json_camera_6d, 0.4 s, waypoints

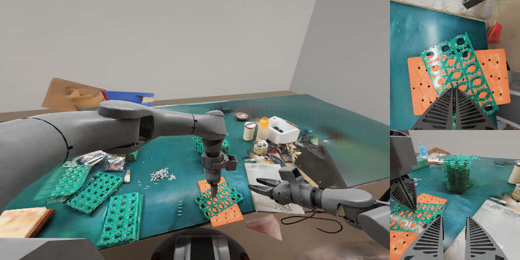R 272 243 711, -48 11 87, 82 -29 49, 52. L 86 293 730, 7 86 51, 11 50 -86, 2. Base. Camera 654, 0 -86 -50
{"right": {"position": [0.272, 0.243, 0.711], "rotation": [-0.304, -0.951, -0.049, 0.821, -0.288, 0.494], "gripper": 0.052}, "left": {"position": [0.086, 0.293, 0.730], "rotation": [0.991, -0.115, 0.062, 0.112, 0.500, -0.859], "gripper": 0.002}, "base": [0.000, 0.000, 0.000]}

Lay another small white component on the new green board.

{"right": {"position": [0.272, 0.243, 0.712], "rotation": [-0.307, -0.950, -0.047, 0.820, -0.290, 0.493], "gripper": 0.054}, "left": {"position": [0.084, 0.294, 0.731], "rotation": [0.991, -0.115, 0.062, 0.112, 0.500, -0.859], "gripper": 0.012}, "base": [0.000, 0.000, 0.000]}
